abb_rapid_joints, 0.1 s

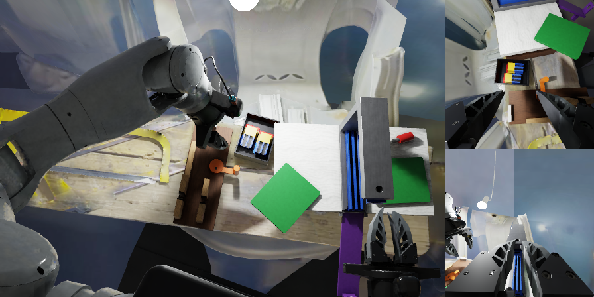R joints -123 -31 49 -108 16 -47 -40, 284 -197 244, 95 31 0, 31 -95 -1, 16. L joints 66 -51 -42 -84 10 26 -59, 383 122 106, 5 -41 -91, -99 -12 -1, 60. Camera 88 22 992, 27 10 -96, 35 -94 0
T_ROB_R: MoveAbsJ [-123.0,-31.0,49.3,-107.8,15.9,-46.6,-39.7], vmax, fine, tool0;
T_ROB_R: g_MoveTo 15.5;
T_ROB_L: MoveAbsJ [65.7,-50.9,-42.5,-84.2,10.2,26.5,-59.4], vmax, fine, tool0;
T_ROB_L: g_MoveTo 59.7;

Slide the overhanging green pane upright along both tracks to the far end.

T_ROB_R: MoveAbsJ [-123.7,-31.1,48.4,-107.1,16.3,-45.1,-39.7], vmax, fine, tool0;
T_ROB_R: g_MoveTo 16.0;
T_ROB_L: MoveAbsJ [73.0,-44.6,-49.3,-87.5,2.2,18.8,-56.8], vmax, fine, tool0;
T_ROB_L: g_MoveTo 59.6;
